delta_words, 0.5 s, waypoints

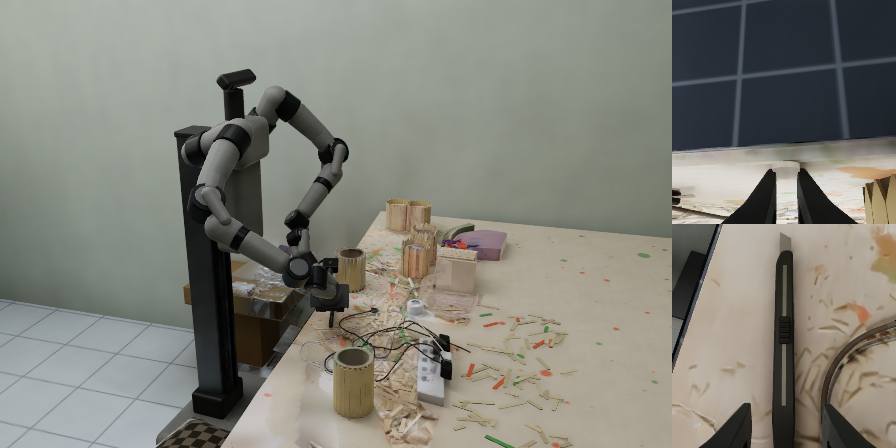R -13 801 1516, 4 77 64, 100 -1 -5, 30. L -28 844 1705, 55 78 -29, 46 0 89, 9. Camera 857, 0 34 94, 100 0 0

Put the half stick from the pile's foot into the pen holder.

R right 0 tipaway 0 open 1 L right 10 up 148 away 14 tipaway 9 ccw 14 tipleft 31 close 6
